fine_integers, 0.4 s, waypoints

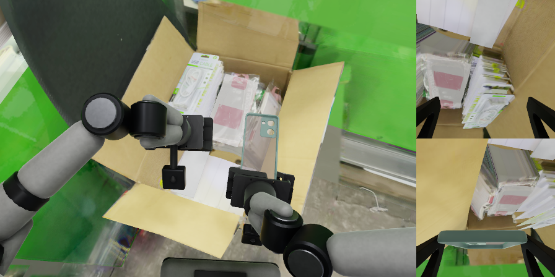R 347 -65 306, 67 -7 -74, 10 99 -1, 76. L 419 100 314, 26 -2 -96, -1 100 -3, 89. Camera 154 15 936, 39 4 -92, 5 -100 -3
34652,-6474,30575,1211,24034,-545,7648,41934,9983,31375,-148,28746,-357,8886

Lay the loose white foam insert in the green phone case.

34643,-6461,30562,1206,24036,-537,6513,44150,9929,15980,4018,31879,214,8886
